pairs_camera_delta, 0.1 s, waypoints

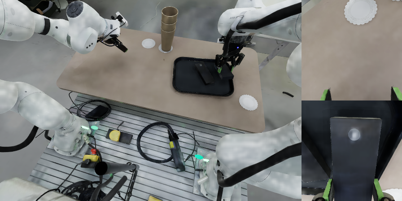R 418 -167 787, 5 74 67, 100 -6 -1, 59. L -171 -322 823, 29 0 96, 68 70 -21, 87. Camera 703, -2 -45 -89

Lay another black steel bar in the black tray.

R: position x=+1 y=+0 z=+0 rotation rx=+0.4 ry=-0.1 rz=-0.3 grip=-38
